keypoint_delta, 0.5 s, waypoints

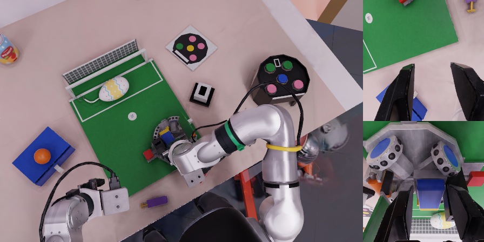R -20 846 209, -21 91 36, -85 2 -52, 37. L -182 759 85, 16 91 38, 14 36 -92, 37. Camera 915, 0 95 32, 100 0 0

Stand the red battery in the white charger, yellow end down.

R508441465533499499512498523 L500500500501502496499498505
